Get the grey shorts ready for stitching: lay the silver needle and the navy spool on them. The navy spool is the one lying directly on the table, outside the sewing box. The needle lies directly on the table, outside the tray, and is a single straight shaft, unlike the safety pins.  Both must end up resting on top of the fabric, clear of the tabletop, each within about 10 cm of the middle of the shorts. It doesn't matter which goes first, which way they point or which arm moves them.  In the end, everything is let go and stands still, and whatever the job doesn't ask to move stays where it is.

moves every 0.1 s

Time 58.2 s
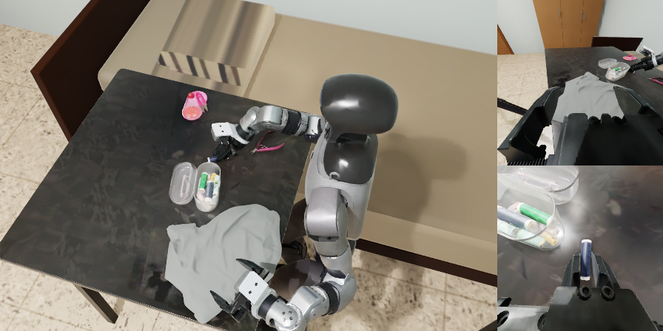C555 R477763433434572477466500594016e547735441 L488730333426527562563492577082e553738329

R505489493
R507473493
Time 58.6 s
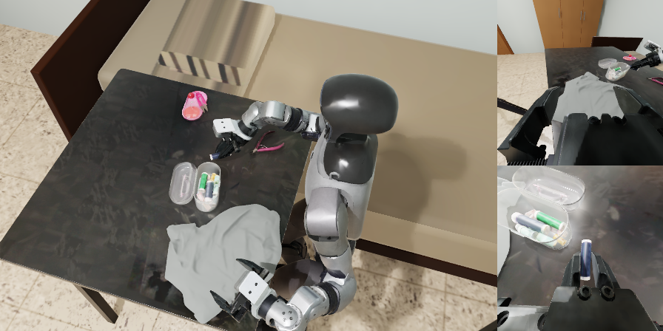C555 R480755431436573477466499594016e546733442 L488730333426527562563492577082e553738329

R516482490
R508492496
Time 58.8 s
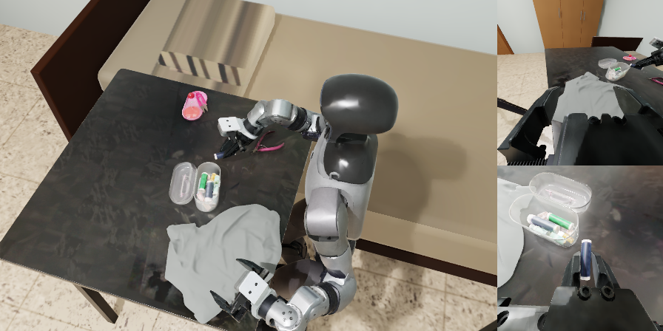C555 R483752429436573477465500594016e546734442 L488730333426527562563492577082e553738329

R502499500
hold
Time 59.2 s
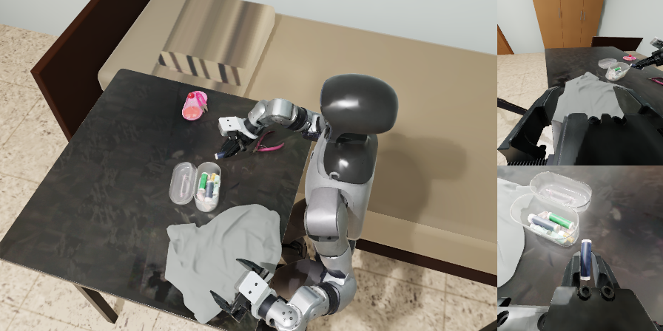C555 R483752429436573477466500594016e546734442 L488730333426527562563492577082e553738329

hold
hold
R508492488499497501490
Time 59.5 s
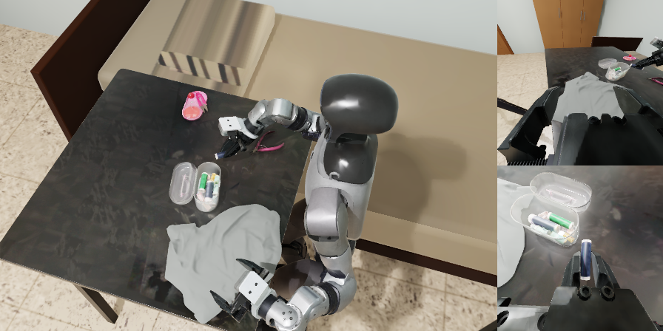C555 R483752429436573476465500594016e547734442 L488730333426527562563492577082e553738329

R514487478498491504490
R513487480500495500490
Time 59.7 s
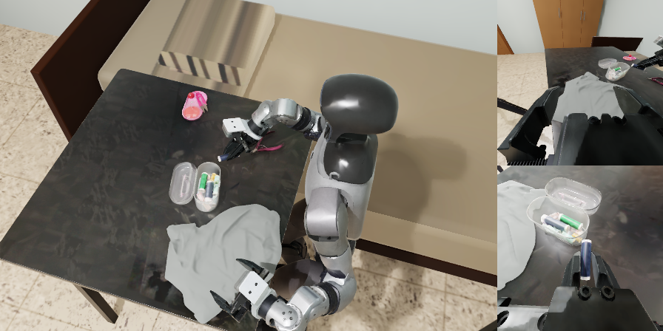C555 R485750426436571472461501592016e548734442 L488730333426527562563492577082e553738329

R519481469501494498490e492474529
R528473451500490496490e485466532
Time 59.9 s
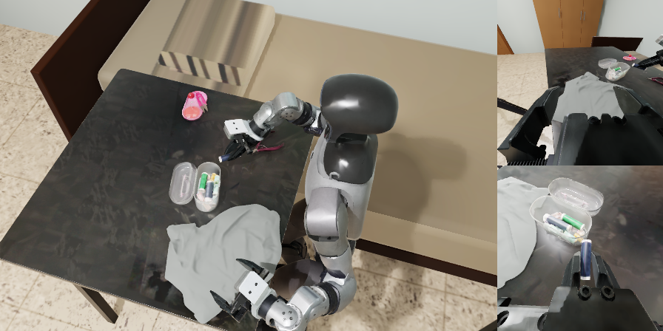C555 R486749423435571474459496591016e547730447 L488730333426527562563492577082e553738329

R532468427497485496490e476441542
R534467414496482495490e462407544
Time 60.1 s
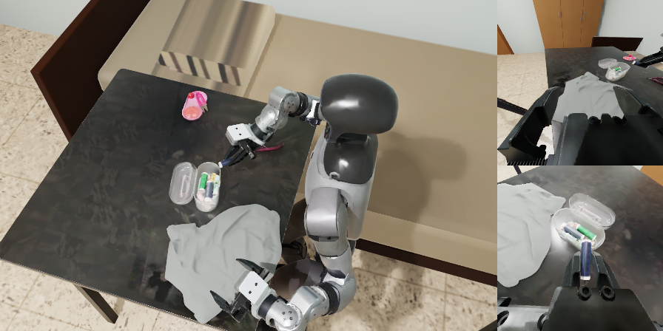C555 R487740411433567467446488584016e542721452 L488730333426527562563492577082e553738329

R526489410494485489490
R514522423494493481490e446477473
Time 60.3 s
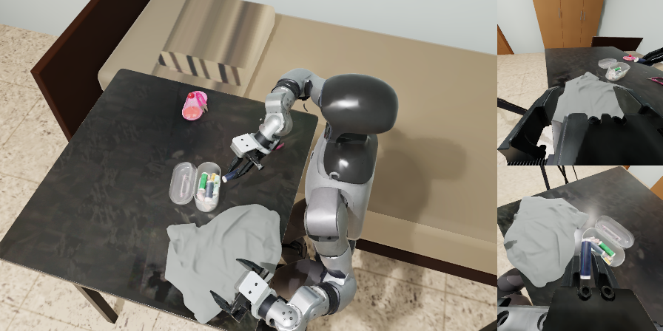C555 R491737395441568457437494577016e532708454 L488730333426527562563492577082e553738329

R492533430497492486490
R472526443502491496490
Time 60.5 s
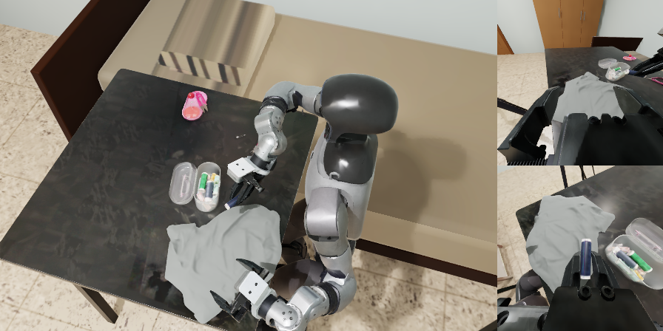C555 R491742381451572451431502572016e523710445 L488730333426527562563492577082e553738329

R465527447502490500490
R462529449503490502490
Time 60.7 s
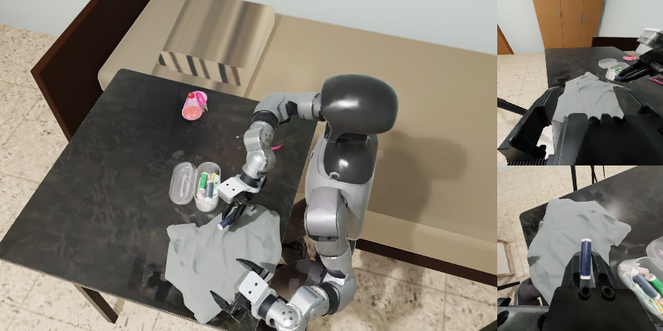C555 R488745372455572448426503568016e519711438 L488730333426527562563492577082e553738329

R469533465503494502490e489510458
R474535480503499503490e498514469
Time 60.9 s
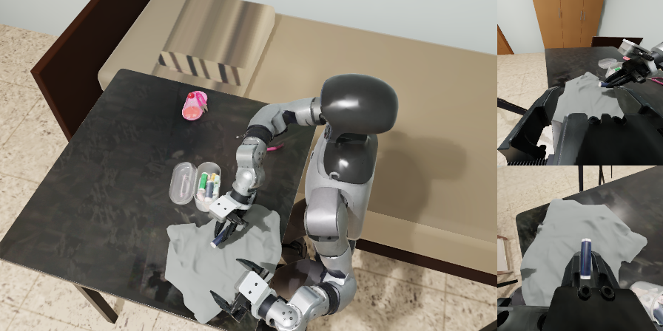C555 R483753362459573446422502563016e516713428 L488730333426527562563492577082e553738329

R483527494502501502490
R488518500501501503490
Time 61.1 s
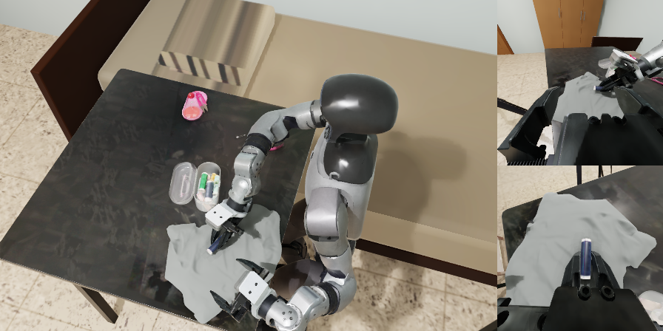C555 R481758362458573447422501563016e517715425 L488730333426527562563492577082e553738329

R494507500500500502521
R496502500500500502521
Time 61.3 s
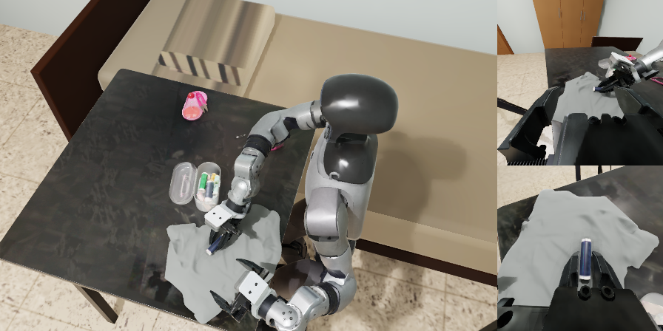C555 R480760362458573447423501563019e517716425 L488730333426527562563492577082e553738329

R496499500500501502516
R497498499
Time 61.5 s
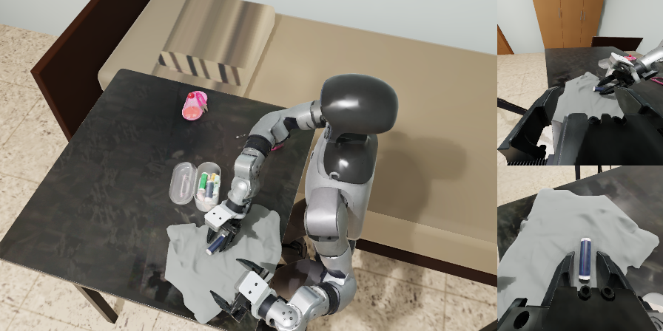C555 R480760362457573447423501563035e517716425 L488730333426527562563492577082e553738329

R497498499
R497497499
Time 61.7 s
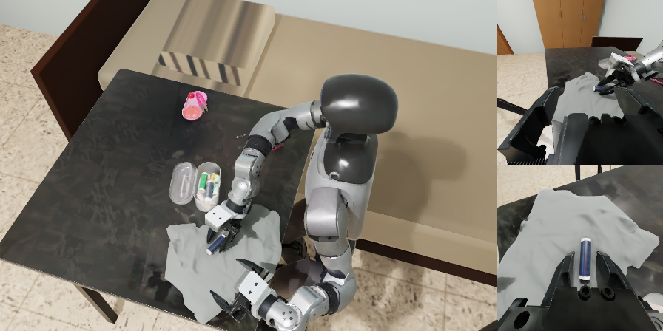C555 R480760362457573447423501563035e517716425 L488730333426527562563492577082e553738329

R497498500
R497498500
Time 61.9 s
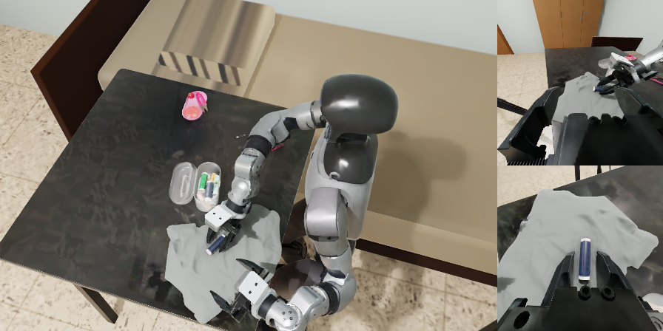C555 R480760362457573447423500563035e517716425 L488730333426527562563492577082e553738329

R498498500
R498498500
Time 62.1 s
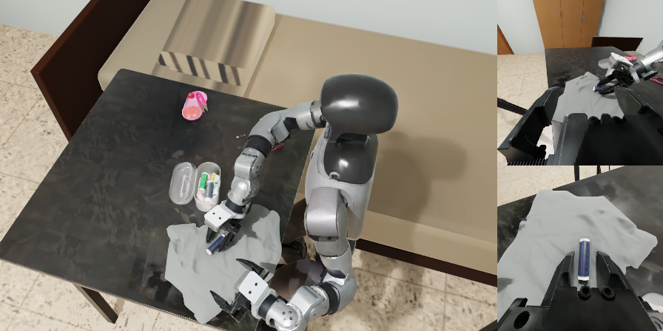C555 R479760362456573447423500564035e517716425 L488730333426527562563492577082e553738329

R499498499
hold
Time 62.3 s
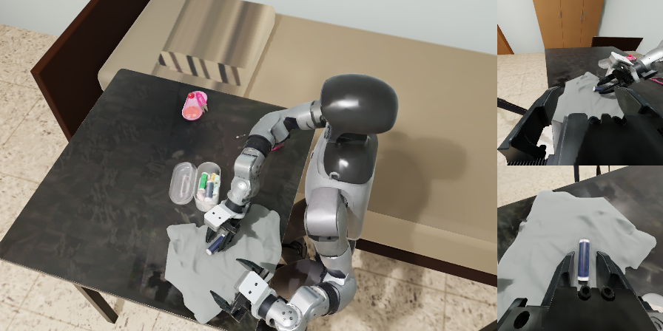C555 R479760362456572447423500564035e517716425 L488730333426527562563492577082e553738329

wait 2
R503485505
R507469510
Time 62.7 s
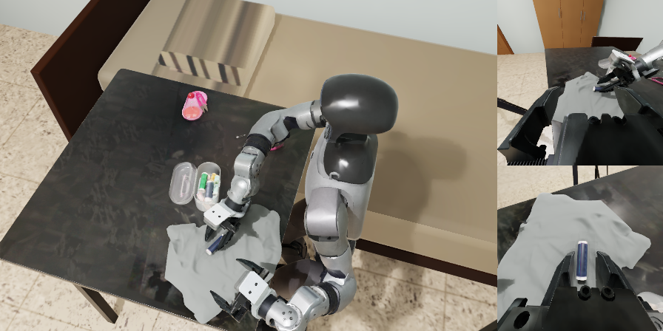C555 R479758363455572447423499564035e517716426 L488730333426527562563492577082e553738329

R520460526
R528460542
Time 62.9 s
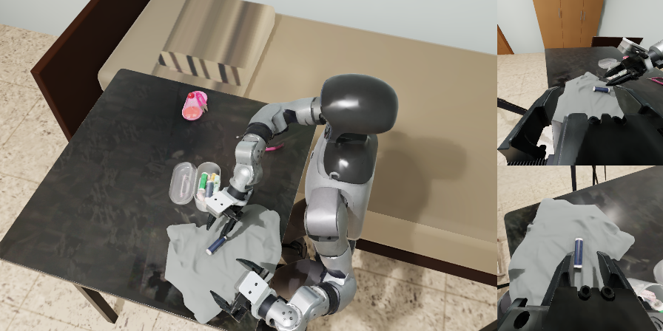C555 R480751367454572448424498565035e517713430 L488730333426527562563492577082e553738329

R536471554499498498508
R541483556499496497508e538501553
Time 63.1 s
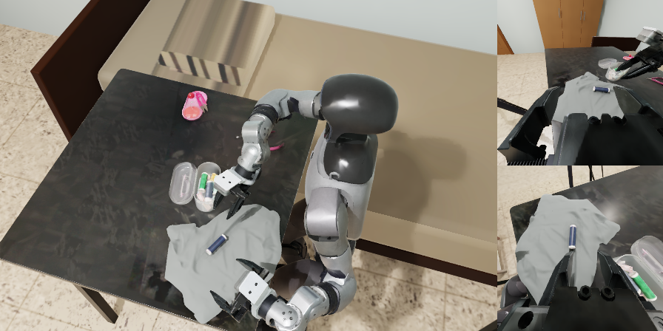C555 R486745381454573449425498566041e522711443 L488730333426527562563492577082e553738329

R541492560502494496512e545497549
R538493561506492496509
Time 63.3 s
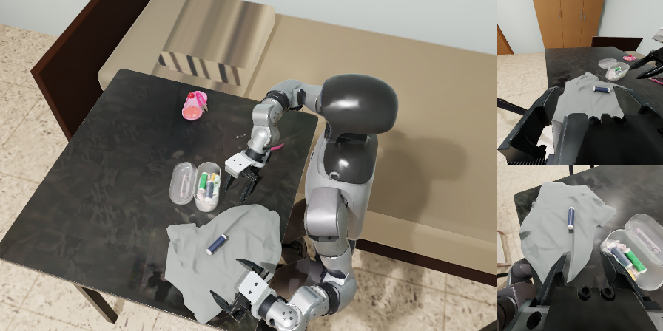C555 R493744393457575449423500564048e531710453 L488730333426527562563492577082e553738329

R536493564511490495512
R537496564514488493508
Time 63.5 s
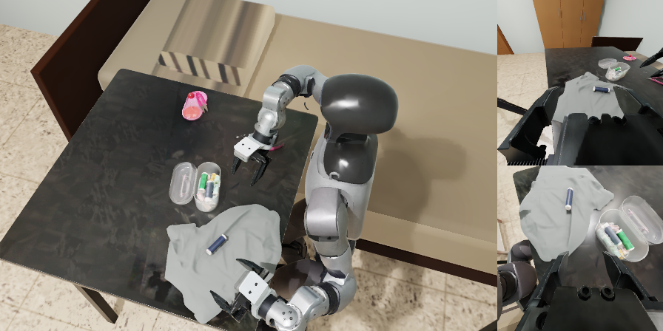C555 R499743405463580452419498559056e539704460 L488730333426527562563492577082e553738329

R537498565516487491512
R536499566517488491509
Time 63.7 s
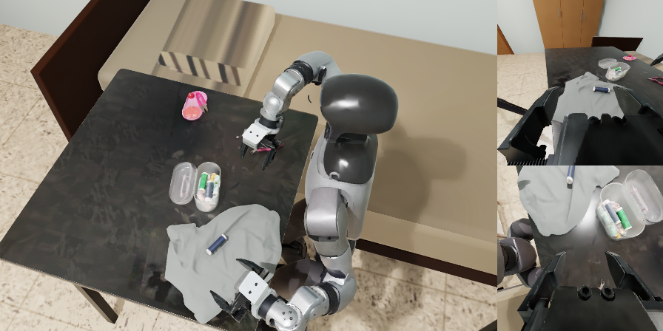C555 R505742417470586459415497553063e549697463 L488730333426527562563492577082e553738329

R536499566517488491508
R536499566516488491500
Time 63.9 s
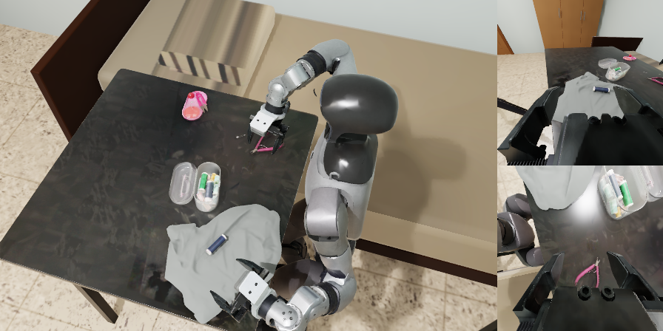C555 R512741429477591466412495548068e558689464 L488730333426527562563492577082e553738329

R538501566516487491500
R538501567516487491500
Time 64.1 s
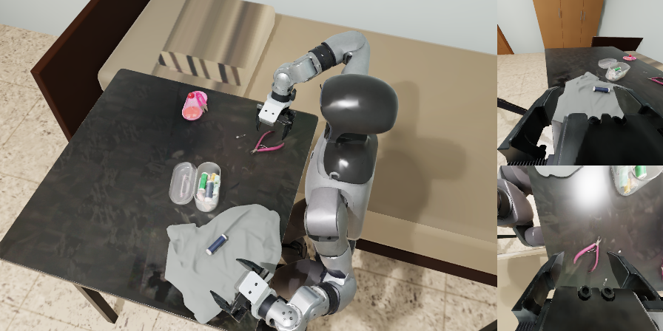C555 R518741441484595475409495541069e566682462 L488730333426527562563492577082e553738329

R538501567516487490500
R539501568516488490500
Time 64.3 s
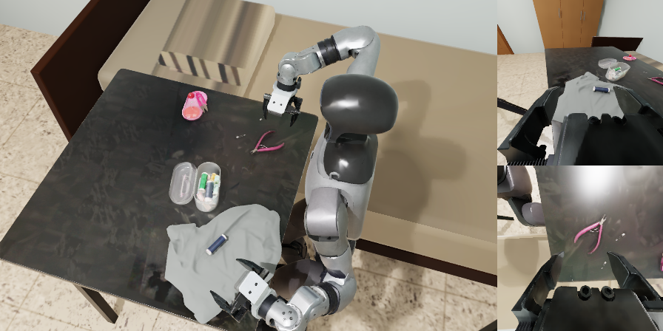C555 R522741450488597481406496534069e570677459 L488730333426527562563492577082e553738329

R542507569517490490500
R545512568517491490500
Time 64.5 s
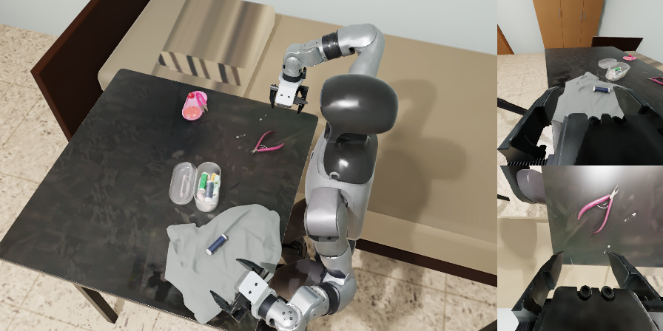C555 R530742464495600492403497525069e571674457 L488730333426527562563492577082e553738329

R540520550511494492500
R534524535506499495500
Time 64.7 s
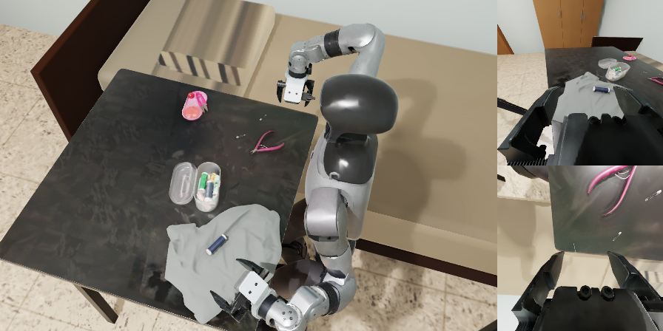C555 R535745472498600498402499520069e571674457 L488730333426527562563492577082e553738329

R523517519502502497500
R516508511501503497500
